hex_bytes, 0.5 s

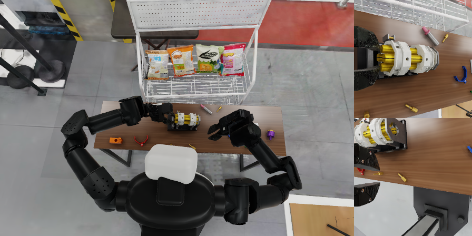R 171 1138 319, -52 85 -13, 4 -12 -99, 23. L -32 1209 444, 55 83 10, -1 13 -99, 30. Camera 1327, -1 94 35, 100 1 0

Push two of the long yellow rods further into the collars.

800800800800800800C687B68017857FC8077FEB27
